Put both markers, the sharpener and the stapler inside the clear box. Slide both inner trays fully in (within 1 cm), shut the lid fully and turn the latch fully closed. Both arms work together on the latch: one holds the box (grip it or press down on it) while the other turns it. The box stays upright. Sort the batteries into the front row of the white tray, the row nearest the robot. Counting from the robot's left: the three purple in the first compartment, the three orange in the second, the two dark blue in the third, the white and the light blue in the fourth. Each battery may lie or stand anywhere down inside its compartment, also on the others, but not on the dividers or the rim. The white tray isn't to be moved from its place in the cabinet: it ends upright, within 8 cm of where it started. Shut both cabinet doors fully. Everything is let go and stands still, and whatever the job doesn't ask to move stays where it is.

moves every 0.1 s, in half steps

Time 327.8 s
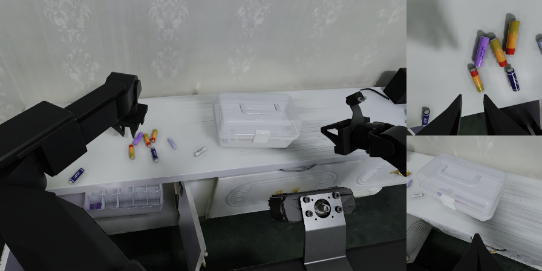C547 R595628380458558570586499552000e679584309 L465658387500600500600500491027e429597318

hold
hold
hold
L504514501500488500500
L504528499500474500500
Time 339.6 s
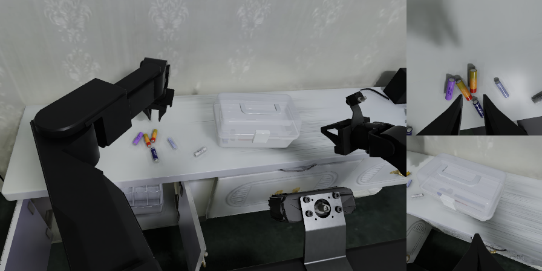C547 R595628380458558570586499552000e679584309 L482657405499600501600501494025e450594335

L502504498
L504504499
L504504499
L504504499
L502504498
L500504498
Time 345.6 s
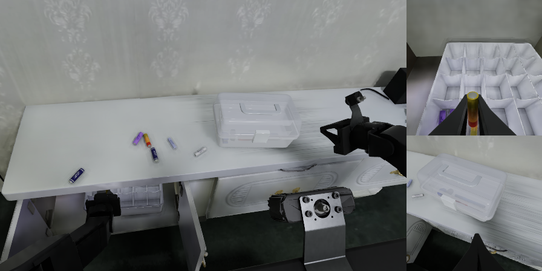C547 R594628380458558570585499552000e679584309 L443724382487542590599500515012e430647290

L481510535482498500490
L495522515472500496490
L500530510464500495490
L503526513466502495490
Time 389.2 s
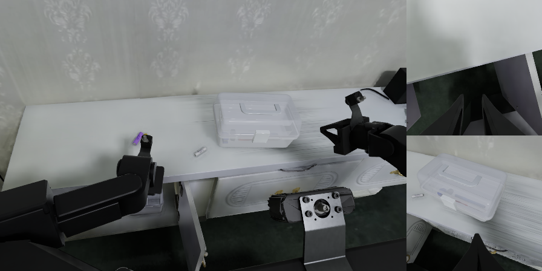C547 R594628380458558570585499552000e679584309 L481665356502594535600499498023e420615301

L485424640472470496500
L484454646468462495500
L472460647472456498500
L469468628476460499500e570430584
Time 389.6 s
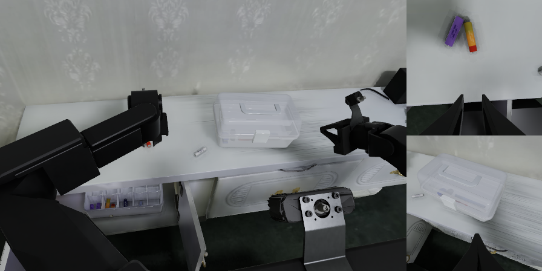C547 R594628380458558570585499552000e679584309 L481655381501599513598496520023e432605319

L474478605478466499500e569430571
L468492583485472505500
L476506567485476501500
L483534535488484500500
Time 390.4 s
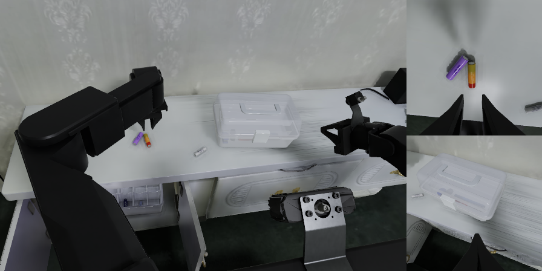C547 R594628380458558570586499552000e679584309 L477658396500600499593500537023e445596332

L497498505
L499498504
L497498504
hold
L497498504
hold
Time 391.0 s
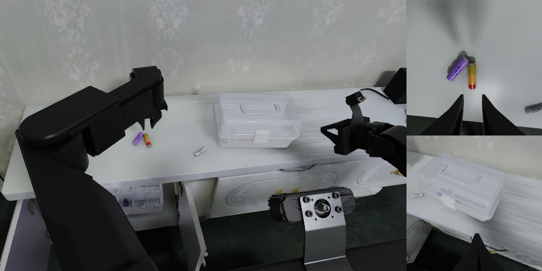C547 R594628380458558570586499552000e679584309 L477658397499600500593501538023e445596332

hold
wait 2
L500526500
L500552500
L504564493
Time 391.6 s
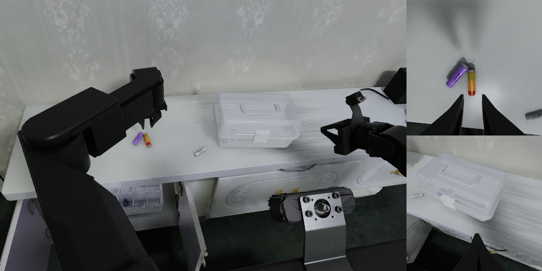C547 R594628380458558570586499552000e679584309 L477661399498600503593501537023e446598332

L503570486493498496500e507522504
L502542490e507502504
L493518494
L498502502
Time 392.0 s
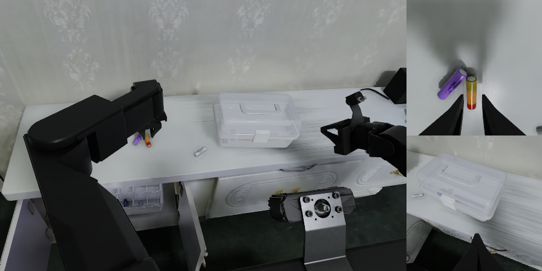C547 R594628380458558570586499552000e679584309 L477669397500600500592500538023e447600333

L500502500
L500510498
L503516496e505490503
L503520495e507490506
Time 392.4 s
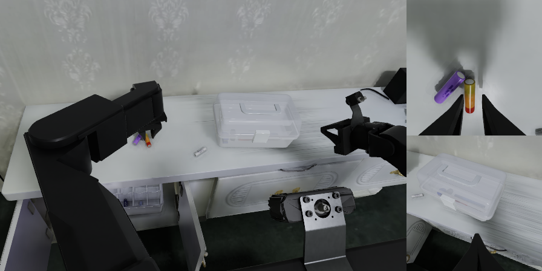C547 R594628380458558570586499552000e679584309 L477671397501600500592499538023e447600333

L496516497
L498512502
L498516498
L501514494
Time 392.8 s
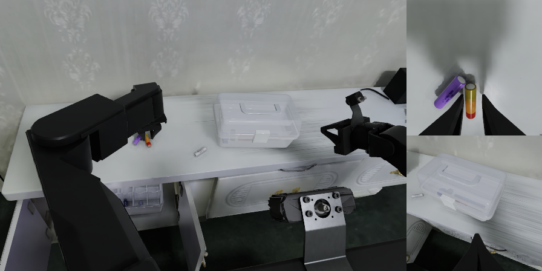C547 R594628380458558570586499552000e679584309 L477672398499600501592500538023e448599334

L501512494
L502512492
L502510492
L502510492
L502510492
L502510492
L502510492
L501508494
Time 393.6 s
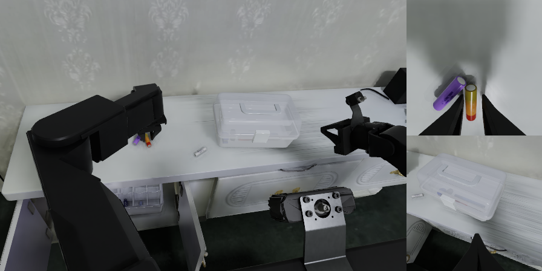C547 R594628380458558570586499552000e679584309 L477673397500600500592500538023e448600334

L500504498
hold
hold
L500500500500500500477
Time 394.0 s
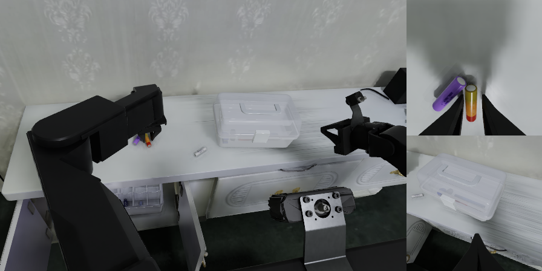C547 R594628380458558570586499552000e679584309 L477673397500600500592500538018e448600334

L500500500500500500477
L500500500500500500488
L500500500500500500488
L500498500500500500488
L500474498
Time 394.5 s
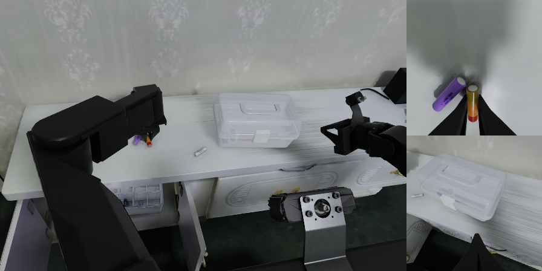C547 R594628380458558570586499552000e679584309 L477673397500600500592500538012e447600333

L499448496
L490436478509502504490
L482428468520506504490
L472454435524508505490
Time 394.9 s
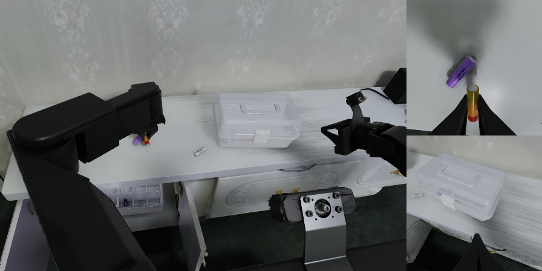C547 R595628379458558570586499552000e679584309 L474666392496600506592501539013e441597328

L472474419527508508490
L478484387531514508490
L476498365535516509490
L475500354535518507490
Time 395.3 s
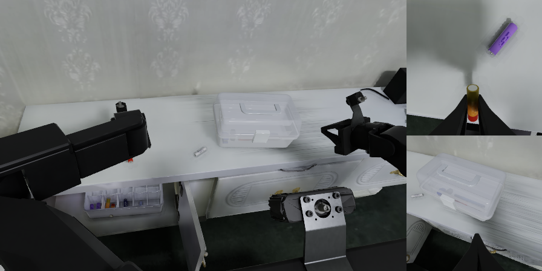C547 R595628380458558570586499552000e679584309 L465665373488595530594501535012e424601311

L474494356535516507490
L476510375537514510490
L479528392539514510490
L481566414537512508490
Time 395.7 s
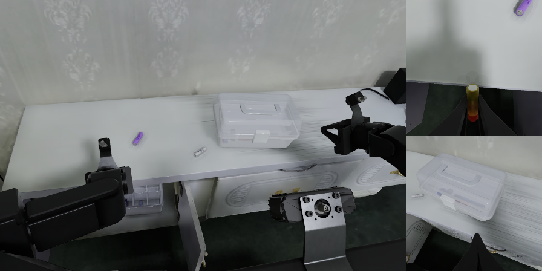C547 R594628380458558570586499552000e679584309 L458670352483580558596501527012e412611287

L474586436537508508490
L472614459537502510490
L464630478540500512490e518596420
L458646497534498513490e533602439
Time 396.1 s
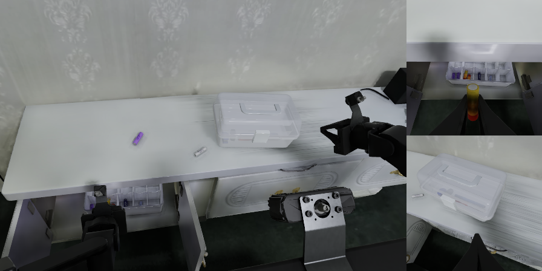C547 R594628380458558570585499552000e679584309 L455691345484556582598498520012e413628269

L464654505529496510490
L466634534527496510490
L459622551522496511490
L453588580514498511490
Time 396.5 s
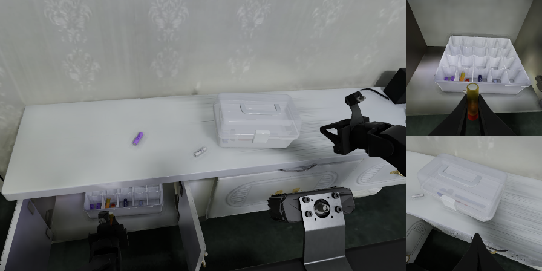C547 R594628380458558570585499552000e679584309 L454716351485539591598497517012e422646269

L447568599506498509490
L445518626506500509490e531518568
L443492639502498509490e528506573
L451486617502498502490
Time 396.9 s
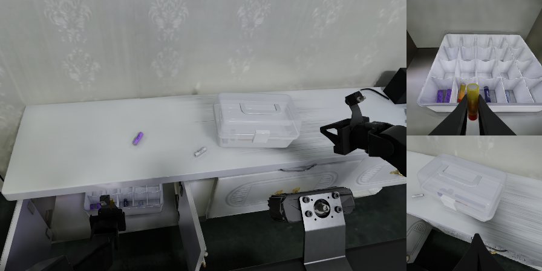C547 R594628380458558570585499552000e679584309 L449724371487540591599498515012e429651279

L457486597499498504490
L465496562489498504490
L475504542484498501490
L487512524474500497490
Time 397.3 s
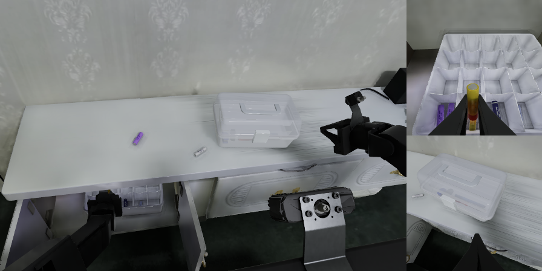C547 R594628380458558570585499552000e679584309 L444728380487551585599500515012e431649288

L490518518466498495490
L491512523468498497490
L491512525468500497490
L496516522476500497490
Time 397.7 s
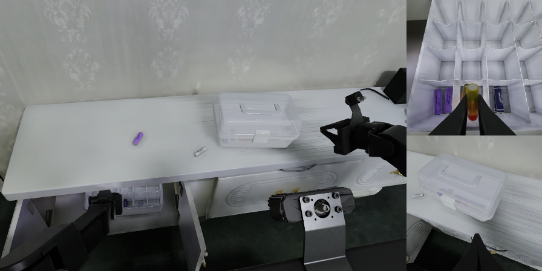C547 R594628380458558570585499552000e679584309 L444735380490572569599500514013e432647294

L490518518484498499490
L493520513490498500490
L493514513
L495506513e513510505
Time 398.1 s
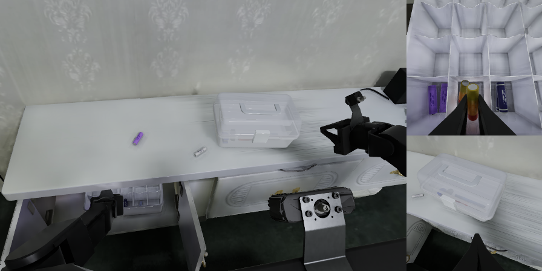C547 R594628380458558570585499552000e679584309 L445740380491577563599501514013e436648297

L496504511
L496502507
L498504500
L495498503
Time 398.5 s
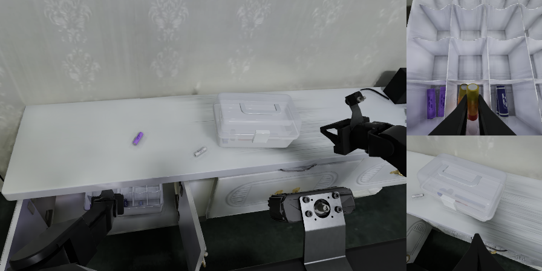C547 R594628380458558570585499552000e679584309 L445741381490576564599501514013e437649298

L495496503
L495496503
L497496504
L497496504
L500496502
L500496502
L502496502
L502498502
L502498502
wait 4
L500498502498500500514
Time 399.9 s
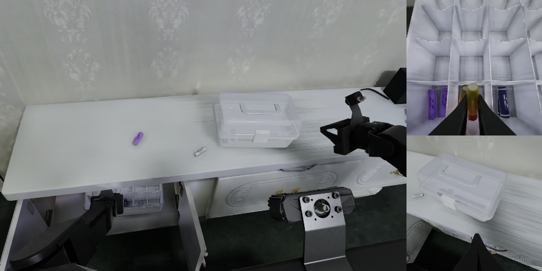C547 R594628380458558570585499552000e679584309 L444741381490576564599501515013e437649298

L500498502498500500507
L500496502500500500506
hold
hold
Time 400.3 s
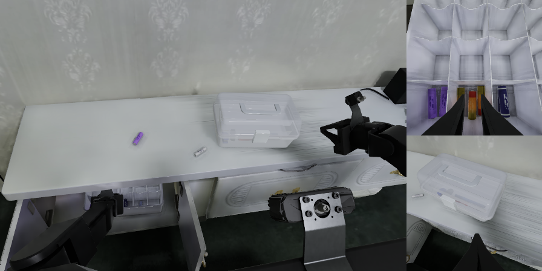C547 R594628380458558570585499552000e679584309 L444741381490577563599501515020e437649298

hold
L500474502506500501500
L499450506512500502500
L509438494516502499500
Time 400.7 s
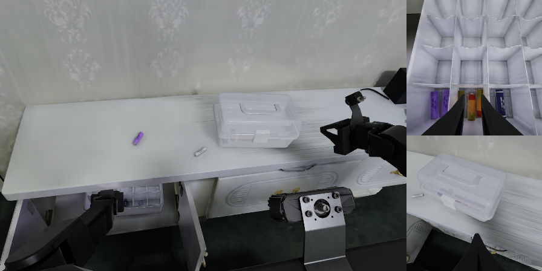C547 R594628380458558570585499552000e679584309 L444736382488573567599501516020e435648296

L505442475516500501500
L516472440510502500500
L528496422507502497500
L533504401509500498500
